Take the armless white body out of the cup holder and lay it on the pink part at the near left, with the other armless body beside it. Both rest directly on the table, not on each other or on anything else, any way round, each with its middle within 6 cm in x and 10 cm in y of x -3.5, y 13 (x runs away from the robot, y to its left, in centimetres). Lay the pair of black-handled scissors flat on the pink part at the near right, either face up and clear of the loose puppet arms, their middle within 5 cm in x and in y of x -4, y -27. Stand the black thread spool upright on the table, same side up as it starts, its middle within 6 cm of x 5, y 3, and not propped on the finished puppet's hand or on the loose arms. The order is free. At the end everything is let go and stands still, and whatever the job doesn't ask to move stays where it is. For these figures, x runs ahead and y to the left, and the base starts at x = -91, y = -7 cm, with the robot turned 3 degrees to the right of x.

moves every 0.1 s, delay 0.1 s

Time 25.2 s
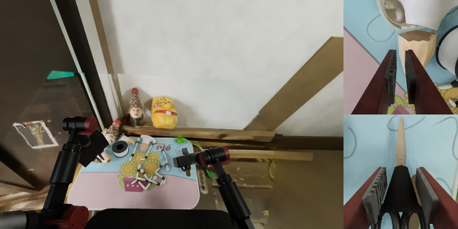C541 R519680365485584552596499528029e562630263 L414673358506599515553484583014e421624282 E500541

L500496504504501499540
L500497504504501500528
L499497504503500500516
L500497504503500499500
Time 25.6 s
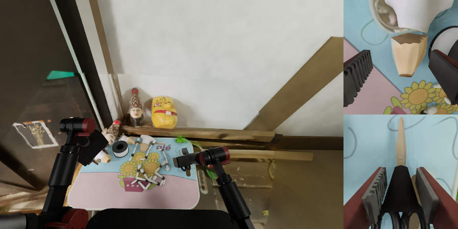C541 R519680365485584552596499528029e561630263 L414672359507598520554479582059e421625281 E500541

L500497504504501499500
L500502504503501500500
L501507505502500500500
L500504503
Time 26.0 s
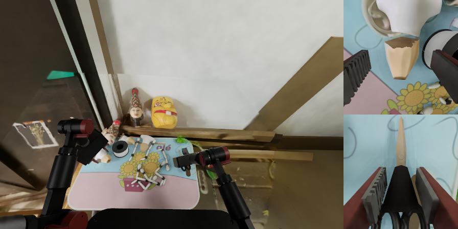C541 R519680365485584552596499528029e561630263 L414671362508596525555475580061e420626279 E500541

L500504501
L501507501
L501507502
L500505502
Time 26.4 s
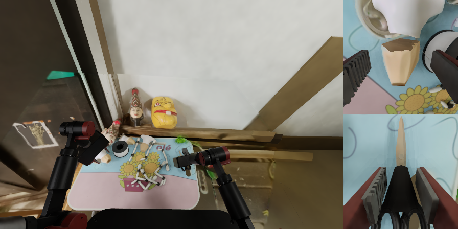C541 R519680365485584552596499528029e561630263 L414674363508596526555474579061e420626279 E500541

L500505501
L500505501
L500504501
L500504501
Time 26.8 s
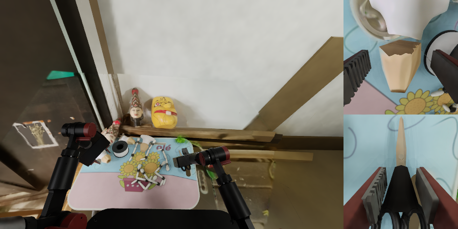C541 R519680365485584552596499528029e561630263 L414676363508596526555474579061e420626278 E500541

L500504501
L500504501
L500502501
L500502501
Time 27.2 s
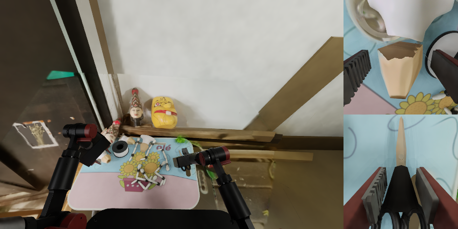C541 R519680365485584552596499528029e561630263 L414678364508596526555474579061e420626278 E500541

L500503501
L500504501
L500504501
L501504501
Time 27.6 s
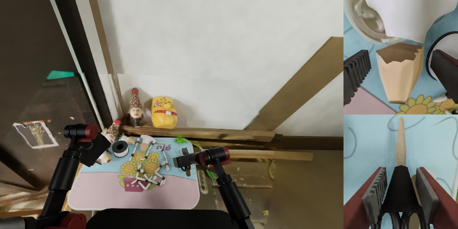C541 R519680365485584552596499528029e561630263 L414679364508596526555474579061e419626278 E500541

L501504501
L500503501
hold
hold
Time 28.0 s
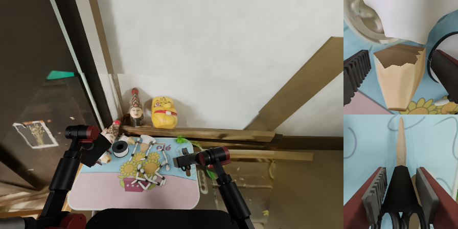C541 R519680365485584552596499528029e561630263 L415680364508596526555474579061e419626278 E500541

hold
hold
L500500500500500500460
L500500500500500500460
L500500500500500500460
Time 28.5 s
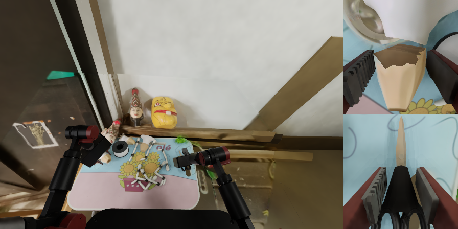C541 R519680365485584552596499528029e561630263 L415680364508596526555474579050e419626278 E500541

L500500500500500500460
L500500500500500500460
L500500500500500500460
L500495500
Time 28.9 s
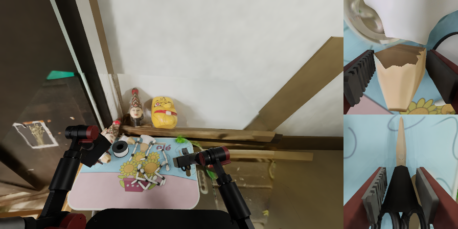C541 R519680365485584552596499528028e561630263 L415680364508596526555474579050e419626278 E500541

L500489500
L500487499
L500487499
L499488497
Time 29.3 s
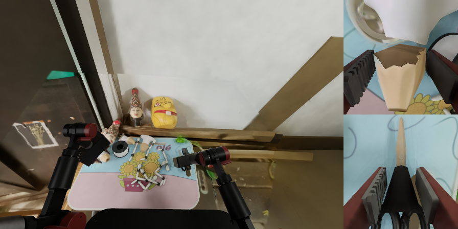C541 R519680365485584552596499528028e561630263 L414677364508596525555474580050e419626279 E500541

L498489496
L499494498
hold
hold
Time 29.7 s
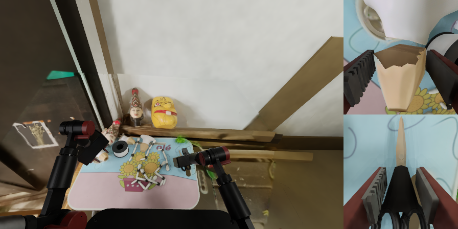C541 R519680365485584552596499528028e561630263 L414673363508596525554474580050e420626279 E500541

hold
R500500495 L498500495500503501490
R500500489500501500490 L496501489500506501490
R500501487 L495502487500507501490
R500501487500502500490 L495502487499507502490
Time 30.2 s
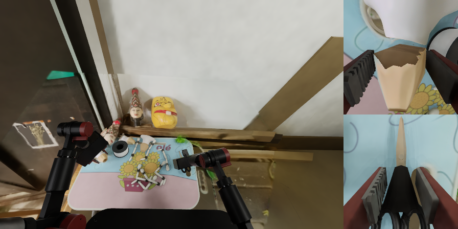C541 R519680362486584552596499528028e561631261 L413673360509596525560474576050e419627278 E500541

R500501488 L495502487499507502490
R499501488 L495501488500507501490
R499501488500501500490 L495502488500507501490
R500501487 L495502487500507502490
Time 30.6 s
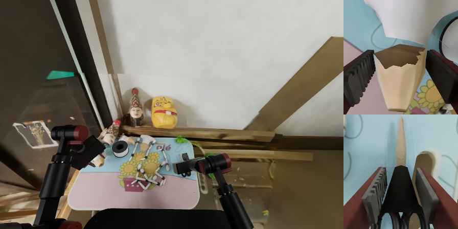C541 R519681357487584553597499526028e561632256 L411674355509597524568476569050e417629274 E500541

R500501487500502500490 L494502487499506502490
R499501487 L495502488499506501490
R499500487 L495501488500507501490
R500501488500502500490 L495501487500507502490
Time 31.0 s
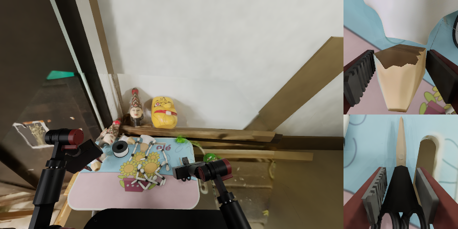C541 R519681351488584553597499524028e560633251 L408674350510597522576478562050e414631271 E500541

R500501488 L495502487499507502490
R499501487 L495502488499507501490
R499501487500501500490 L495501488500507501490
R499500488500502500490 L495501487500507502490
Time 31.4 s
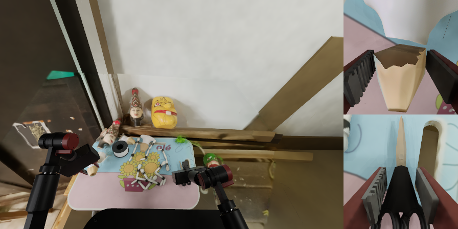C541 R518681346489584553598499522028e560634245 L406675345510597521582480553050e411633268 E500541

R500501488 L494502487500506502490
R500501488499501500490 L494502488500506501490
R500501487499502500490 L495502487499507501490
R499500487 L495501487499507502490
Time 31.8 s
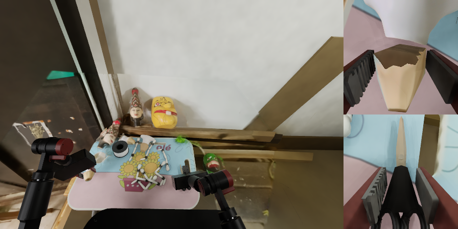C541 R518682341490584553598499519028e559634241 L404675339510597520588482544050e408635264 E500541

R499501488500501500490 L495501488500507502490
R500501489 L495502488500506501490
R500500493 L497501493500504501490
R500500493500501500490 L498501494500504501490
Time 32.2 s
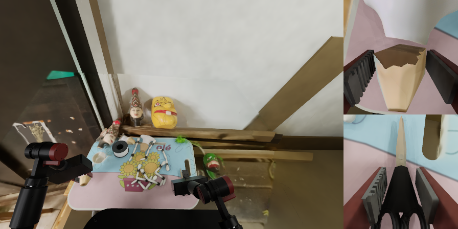C541 R518682336491584553598499518028e559634236 L402676334509598519592484536050e405637260 E500541

R500501492 L497501492499505501490
R500501492500501500490 L496501492499504501490
R500500493 L497501493500503501490
R499500493 L497501493500504501490
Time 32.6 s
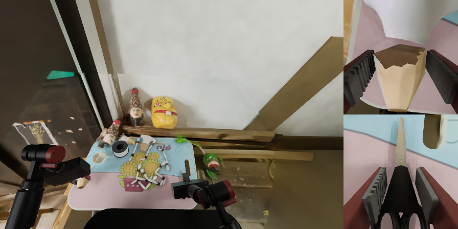C541 R518682332492584553599499516028e559634233 L401676332509598518594486530050e403637258 E500541

R499500494500501500490 L497501493500504501490
R500501494 L498501494500503501490
R500500497 L499500496
R500501497 L499501497500501500490
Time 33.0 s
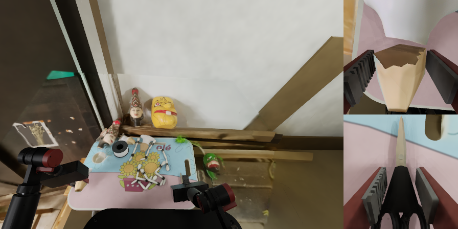C541 R518682330492584553599499515028e559634231 L400676329509598517596487525050e401638256 E500541

R500501496500501500490 L498502497500502500490
R500501496 L498502497500503500490
R500501497 L499502497
R500501497 L499502497500502501490
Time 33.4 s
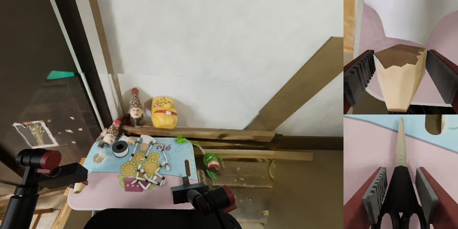C541 R518683328493584553599499515028e559634229 L399677327509598517597487522050e400638255 E500541

R500501497500501500490 L499502497
R500502498 L499502498
R499503498 L499503499
R500503499 L500504499
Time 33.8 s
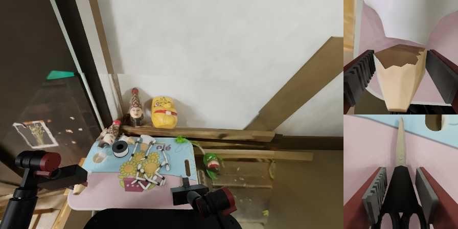C541 R518683327493584554599499514028e559634228 L399678326509598517597488520050e400638253 E500541

R500503499 L500504499
R500504499 L499504499
R500504499 L500504499
R500503499 L500503499
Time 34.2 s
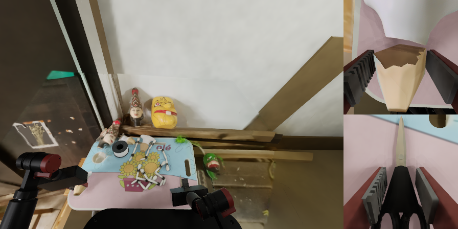C541 R517684327493584554599500514028e559634228 L399679326509598517597488520050e399638252 E500541

hold
hold
hold
hold
R500500500500500500518 L500499500500501500514
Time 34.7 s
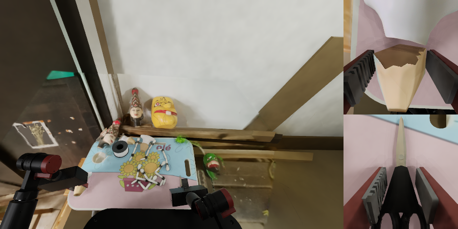C541 R517684327493584554599500514028e559634227 L399680326509598517597488520050e399639252 E500541

R500499500500500500518 L500499500500501500512
R500496500500500500514 L500495500500500500509
R500493500 L500492500
R500490500 L500490501
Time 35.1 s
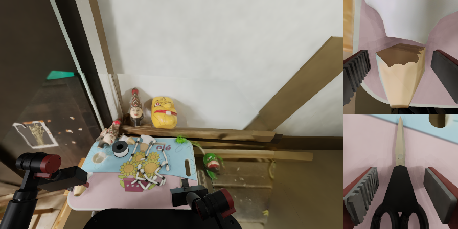C541 R517684327493584554599500513045e559634227 L399679326509598517597488520062e399638252 E500541

R500489500 L500488500
R500489500 L500488500
R500489500 L500488501
R500488500 L500488501
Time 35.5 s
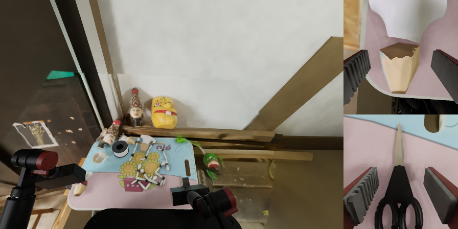C541 R517680326493584553599500513045e558634227 L398674326509598517597488520062e399638255 E500541

R500488500 L500488500
R500489501 L500488500
R500489500 L500488501
R500488500 L500487501
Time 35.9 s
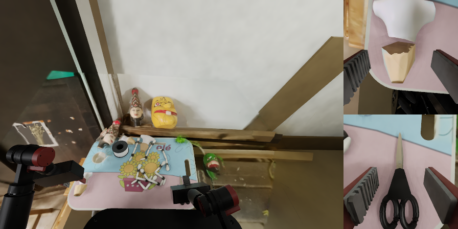C541 R517675326493584553599500513045e557633228 L398669326509598517597488520062e399637258 E500541

R500488500 L500487500
R500494501 L500493500
hold
hold
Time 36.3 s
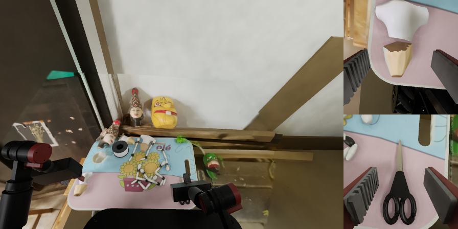C541 R517671327493584554599500513045e555633229 L398665326509598517597488520062e399636261 E500541

hold
L502501505e501499503
L508503519502500501500e504498508
L515505536505501502500e507496513
L522507550507502502500e509494519
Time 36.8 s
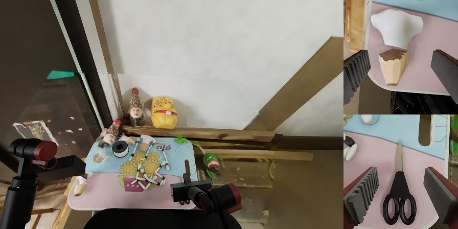C541 R517671327493584554599500513045e555633229 L401666332508598519598489519062e400636263 E500541

L528507560509503503500e511491523
L533504565510504504500e512489525
L536502565511505505500e513488526
L537499562512507506500e513487524
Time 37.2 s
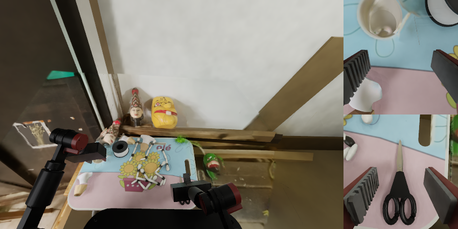C541 R517671327493584554599500513045e555633229 L414670358504595532599492512062e405632272 E500541

L536496556512507506500e512487522
L532494546511507505500e510488518
L525495534508506504500e508491514
L515497519505503503500e505494508
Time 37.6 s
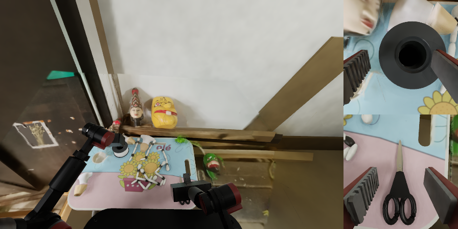C541 R517671327493584554599500513045e555633229 L428669380501588547600498501062e410627281 E500541

L506498507e502498503
hold
hold
hold
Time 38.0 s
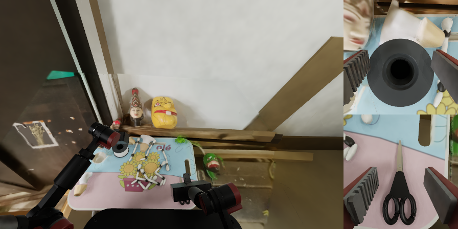C541 R517671327493584554599500513045e555633229 L431668383500587550600500499062e411626283 E500541

hold
L501501503500505500500
L503502507499510500500
L504502510499513499500
L505502511500515499500
L505503511500514500500
